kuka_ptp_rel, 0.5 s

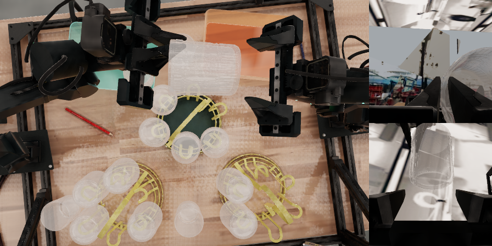R joints -14 75 35 78 -4 4, 80 -100 429, 13 78 61, -99 16 0, 78. L joints 33 100 63 75 30 -23, 130 0 435, -15 -84 53, -98 18 1, 7. Camera 0 9 799, 4 -1 -100, -11 -99 1

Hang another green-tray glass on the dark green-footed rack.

R: PTP_REL {A1 1.95, A2 6.29, A3 1.81, A4 6.29, A5 2.76, A6 -1.58}
R: GRIP(79.8)
L: PTP_REL {A1 0.05, A2 0.05, A3 0.03, A4 -0.08, A5 0.00, A6 -0.01}
L: GRIP(0.0)
